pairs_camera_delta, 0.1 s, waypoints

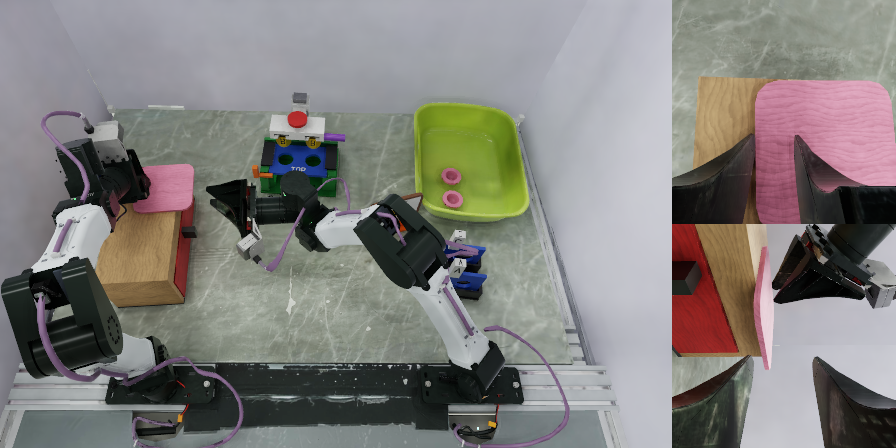R -254 -52 941, -100 5 -8, 5 -50 -86, 46. L -420 -90 958, -2 -44 90, 99 -11 -3, 31. Camera 946, 4 -51 -86

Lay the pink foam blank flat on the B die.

R: position x=-5 y=+1 z=+17 rotation rx=-1.1 ry=+1.8 rz=+1.1 grip=+1 | L: position x=+8 y=+11 z=-1 rotation rx=-2.0 ry=+1.6 rz=-0.5 grip=-1
